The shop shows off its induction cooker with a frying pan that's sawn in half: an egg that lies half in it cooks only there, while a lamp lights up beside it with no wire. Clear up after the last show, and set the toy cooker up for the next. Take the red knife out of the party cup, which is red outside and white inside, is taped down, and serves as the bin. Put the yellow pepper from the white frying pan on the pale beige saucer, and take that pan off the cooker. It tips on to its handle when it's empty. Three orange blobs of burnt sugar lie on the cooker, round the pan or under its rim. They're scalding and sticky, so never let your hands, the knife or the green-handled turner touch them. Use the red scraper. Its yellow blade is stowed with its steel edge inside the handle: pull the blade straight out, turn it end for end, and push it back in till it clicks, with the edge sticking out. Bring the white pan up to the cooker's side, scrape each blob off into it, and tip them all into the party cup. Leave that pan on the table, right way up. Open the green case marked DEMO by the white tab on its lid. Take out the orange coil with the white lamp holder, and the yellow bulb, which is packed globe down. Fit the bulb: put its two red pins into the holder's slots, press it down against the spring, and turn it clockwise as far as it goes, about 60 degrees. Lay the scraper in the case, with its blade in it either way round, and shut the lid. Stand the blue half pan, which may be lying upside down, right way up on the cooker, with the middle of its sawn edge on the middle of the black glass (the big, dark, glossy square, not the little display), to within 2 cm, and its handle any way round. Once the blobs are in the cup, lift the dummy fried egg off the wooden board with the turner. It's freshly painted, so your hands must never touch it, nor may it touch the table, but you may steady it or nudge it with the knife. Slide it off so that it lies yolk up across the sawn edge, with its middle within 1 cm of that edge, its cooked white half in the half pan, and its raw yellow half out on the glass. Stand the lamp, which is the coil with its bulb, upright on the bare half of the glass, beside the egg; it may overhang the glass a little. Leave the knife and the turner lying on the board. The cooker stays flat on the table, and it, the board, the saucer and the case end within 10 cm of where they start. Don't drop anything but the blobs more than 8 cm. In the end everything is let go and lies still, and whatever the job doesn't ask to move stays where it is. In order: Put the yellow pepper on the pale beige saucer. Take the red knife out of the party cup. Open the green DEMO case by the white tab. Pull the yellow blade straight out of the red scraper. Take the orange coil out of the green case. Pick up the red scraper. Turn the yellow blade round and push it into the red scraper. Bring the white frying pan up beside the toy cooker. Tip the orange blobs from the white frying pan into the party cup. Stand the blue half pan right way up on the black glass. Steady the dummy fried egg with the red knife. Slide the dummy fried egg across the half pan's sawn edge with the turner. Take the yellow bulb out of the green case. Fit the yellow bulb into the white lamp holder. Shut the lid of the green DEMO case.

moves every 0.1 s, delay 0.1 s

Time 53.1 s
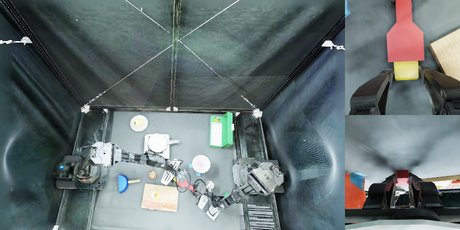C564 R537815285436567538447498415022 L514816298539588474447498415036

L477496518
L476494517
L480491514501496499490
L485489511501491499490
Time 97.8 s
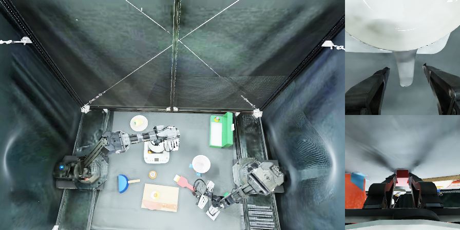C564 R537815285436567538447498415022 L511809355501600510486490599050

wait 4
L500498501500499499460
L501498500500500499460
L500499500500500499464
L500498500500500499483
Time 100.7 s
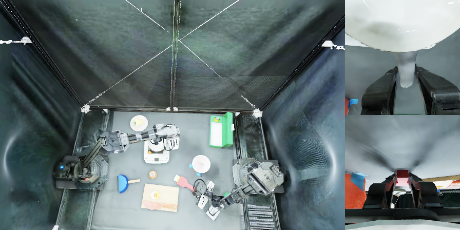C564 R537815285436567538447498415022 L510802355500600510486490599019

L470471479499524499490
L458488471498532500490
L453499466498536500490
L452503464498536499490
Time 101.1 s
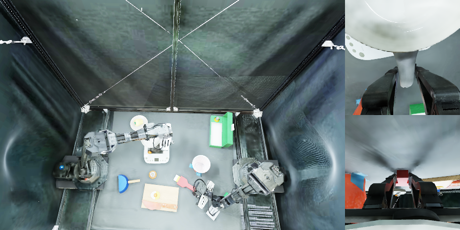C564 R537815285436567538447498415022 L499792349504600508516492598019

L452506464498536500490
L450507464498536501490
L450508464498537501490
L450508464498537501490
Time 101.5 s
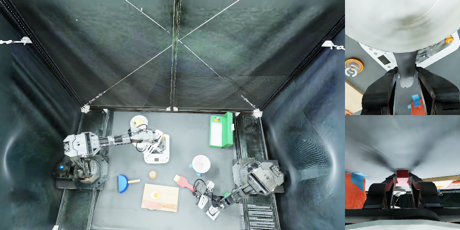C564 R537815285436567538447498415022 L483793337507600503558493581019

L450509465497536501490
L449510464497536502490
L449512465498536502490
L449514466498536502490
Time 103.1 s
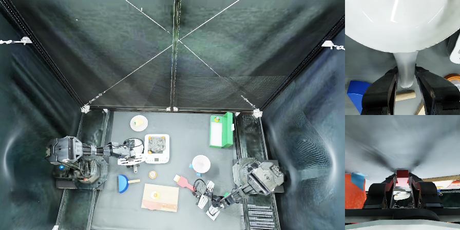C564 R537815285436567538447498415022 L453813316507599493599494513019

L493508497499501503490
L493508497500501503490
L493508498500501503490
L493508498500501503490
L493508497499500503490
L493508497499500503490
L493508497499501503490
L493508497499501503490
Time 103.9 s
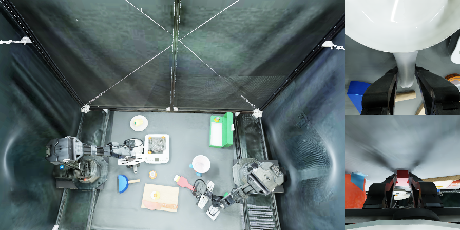C564 R537815285436567538447498415022 L453813316507599493599494513019

L493508498500501503490
L491511496500501505490
L489514496500501506490
L487516495499501506490
L488513495499501505490
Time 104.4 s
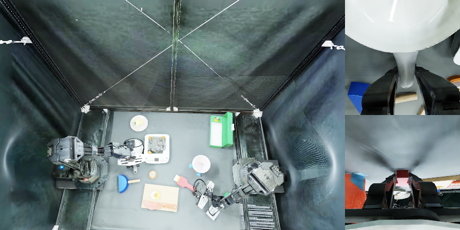C564 R537815285436567538447498415022 L453815316506600493599495513019

L494506497499501503490
L499500499500500500490
hold
L498502499
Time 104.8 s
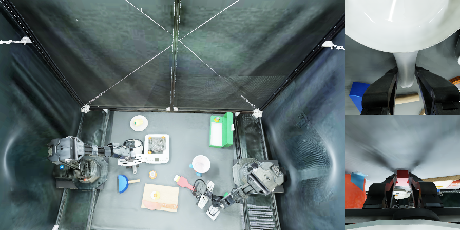C564 R537815285436567538447498415022 L452815316505600493599496513019

L496504499
L497505499
L496505499
L496505498
L497505498
L496505498
L496505498
L496505498
L496505498
L496505498
L497505499
R500493501 L496504499499501502527
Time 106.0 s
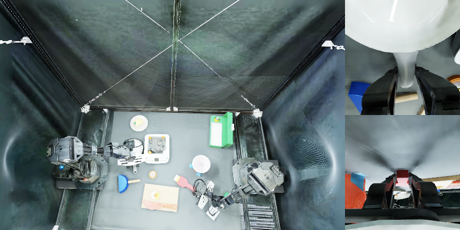C564 R537815285436567538447498415022 L453814316506600493599495513019

R500485501 L497503499499501502527
R500466501 L497503499500501502522
R499451499 L497503499
R495437503500502501490 L498499500504500502500
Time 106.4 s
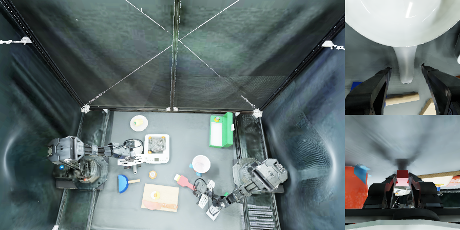C564 R538809286438568539447500415022 L452815316505600493599496513044

R492429506500504499490 L499496501507500502500
R481432519502507492490 L499495501516500503500
R473439530502510485490 L501495503523500504500
R466449541499508478490 L502496503527502504500
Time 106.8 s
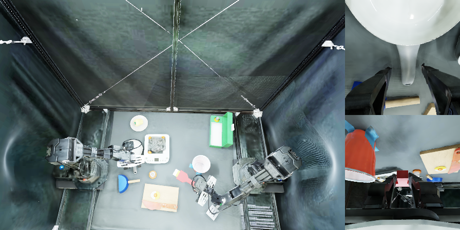C564 R534788291445571544446509417022 L451814316501600505599498517044

R463454545494505474490 L504495505528502504500
R459461547488499476490 L503496506529502505500
R458465548483494480490 L503496506529501506500
R455471549479487487490 L503496506529501506500
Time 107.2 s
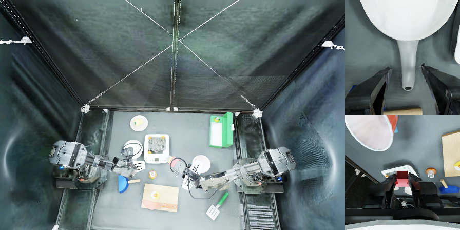C564 R523775308472587541451524416022 L451813317496593537598498517044

R453475551478482492490 L503495506529501506500
R458489546481482500490 L504495505526501505500
R464502541484483506490 L503495505524500505500
R474518524490489508490 L503496503515500503500
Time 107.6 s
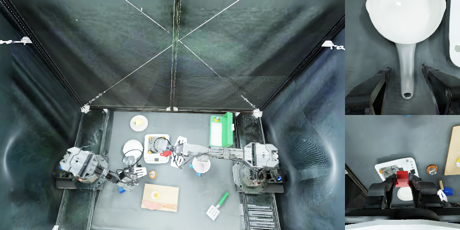C564 R510772327479597515473509404022 L451812319490576564598498517044

R482529512495495507490 L502497502507501502500
R489531501498498505490 L502498502
R493530496499498503490 L502499501
R494514497500499503490 L501499501
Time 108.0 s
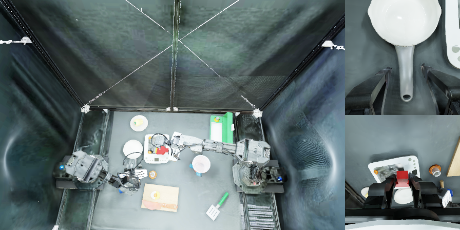C564 R505784332475597507479501402022 L452812319489570571599499517044

R495502498500499503490 L501499501
R495494497500499503490 L502499501
R495492497500499503490 L502499501
R496493497 L502499501
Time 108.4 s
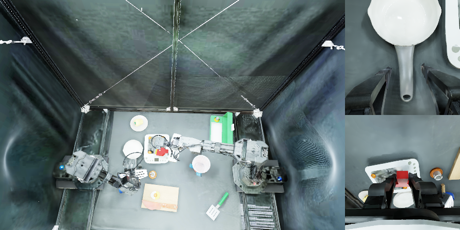C564 R505788332475597506479501402022 L452812319489570571599499517044

R496493497 L501498501
R495492498501499503490 L501498501
R495492498501499503490 L501499501
R496492498
R495491498500499503490
R496491498
R495491497
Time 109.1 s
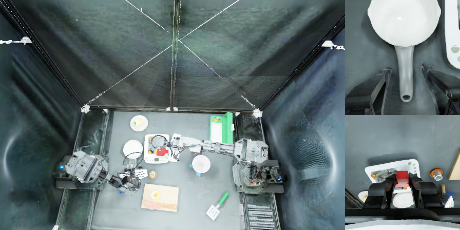C564 R505789332475597506479501402022 L452812319489570571599499517044

R495491498
R495491497
R495491497
R496491498
R495491498
R495491498 L501503500
R495491498501499503490 L500506500
R495491498501499503490 L500505501
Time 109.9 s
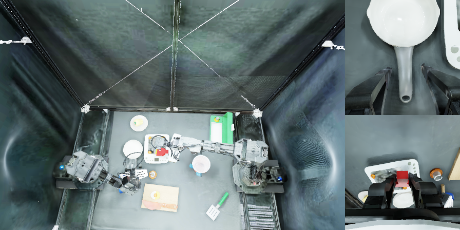C564 R505789332475597506479501402022 L452812319489569571599499516044

R495491498 L500506500
R495491498 L499508501
R495491498500500503490 L499507501
R495491498500500503490 L499504501
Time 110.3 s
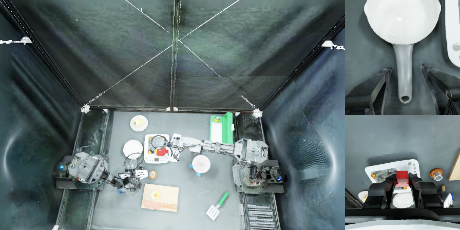C564 R505789332475597506480501402022 L452814319489569571599499516044

R495491497500499503490 L498502501
R495491498500500503490 L498501501
R495491497500499503490 L498501501
R495491497500499503490 L498501501
R495491498501499503490 L498501501
R495491498501499503490 L498501501
R495491498 L498501501
R495491498 L498500501
R495491497500499503490 L498500501
R495491498 L498500501
R495491497500499503490 L498500501
R496491498 L498500501
R495491498501500503490 L498500501
R495492498 L498500501
R495491499 L498500501
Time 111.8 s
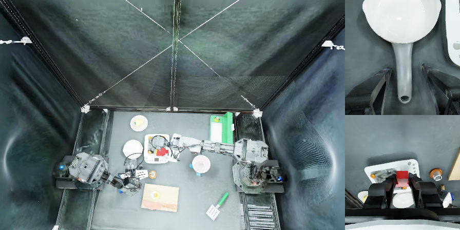C564 R505789332475597506480501402022 L452815319489569571599499516044

R496491498 L498500501
R496491498 L498500501
R495491498 L498500501501500500460
R495491498 L498500501501500500460
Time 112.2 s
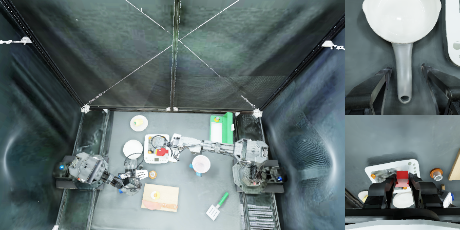C564 R505789332475597506480501402022 L452815319489569571599499516038

R496492498 L498500501501500501470
R496491498 L498500501501500501478
R496491498 L497500501501500501478
R495491498 L498500501500500501478
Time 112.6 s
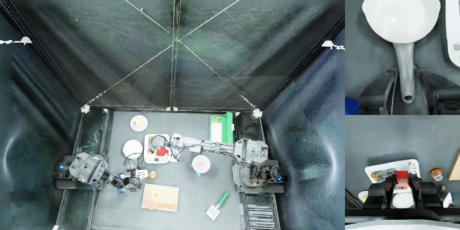C564 R505789332475597506479501402022 L452815319489569572599498516023

R495491498
R496492498 L498500501
R496492498 L498500500
R496492498 L498500500
R496492498 L498500500
R496492498 L498500500
R496492498 L498500500
R496492498
R496492498
R496492498
R496492498
R497492499
R497494499
R498497500
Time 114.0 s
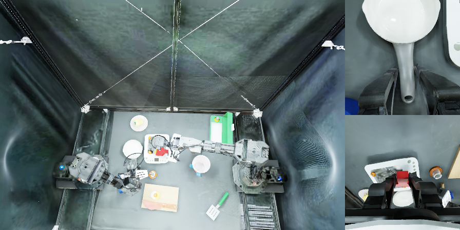C564 R505787332473596507479501402022 L452815319489569572599499517023

R498498500
R499498500
R499498500
R499498500
hold
R499498500
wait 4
R499507496498501500490 L501494498494500501490
R499513494497502500490 L502489496489500503490
R500515494497502499490 L502488497490498502490
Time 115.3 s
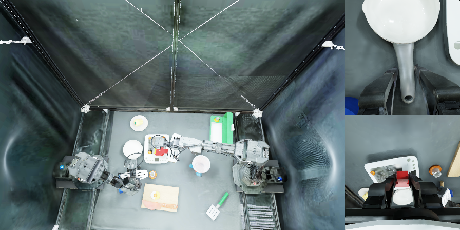C564 R504786332471596506479500402022 L452814319488571569599502515023

R502518496498501498490 L504489496490498501490
R504519497499501497490 L507489495490498500490
R505519498499501496490 L508489495490498500490
R505518498499500496490 L508490496492498500490
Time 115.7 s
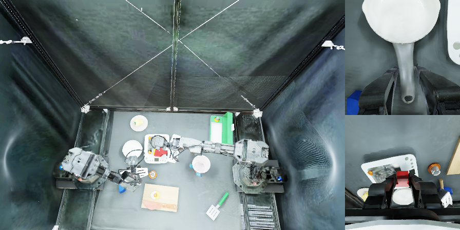C564 R503788331470595505477498403022 L452810318484579559598508516023

R505520499499500496490 L509495497495498499490
R505521499499500497490 L510500498497499498490
R506522499499500497490 L510503498
R506518499499500497490 L509503499
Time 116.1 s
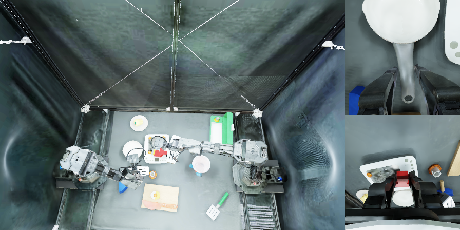C564 R503790330470595505477498403022 L453810317483581556598509516023

R506515499499500496490 L507502499
R505513499499500496490 L506501499
R506514499499500496490 L506501499
R505512499500500497490 L506500499
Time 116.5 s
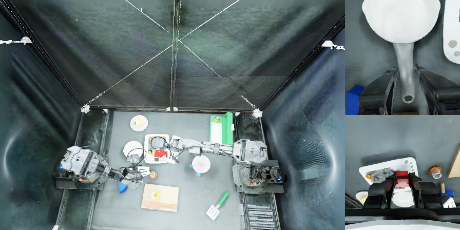C564 R503792330470595505477498403022 L453810317483581556598509516023

R505512499500500497490 L506500499
R505512499500499497490 L505500500
R505512499499500497490 L505500500
R505512499499500497490 L505500500
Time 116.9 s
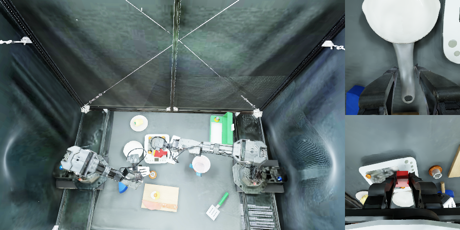C564 R503792330470595505477498403022 L453810317483581556598509516023

R505512499499500497490 L505500500
R506512499499500497490 L506500499
R506512500499500496490 L505500499
R505511500499500496490 L503500500
R505511500500500497490
R504511500
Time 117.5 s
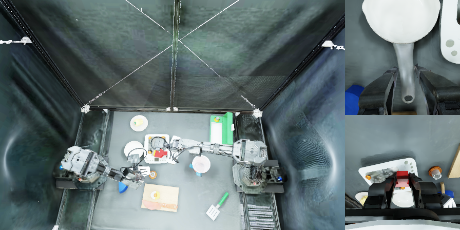C564 R503792330471595505477498403022 L454810317484582555598509517023

R504510500
R505510499499500497490
R505511499499500497490
R505510499499500497490
R505511499499500497490
R505510500499500497490
R505510500500499497490
R507514500499500496490
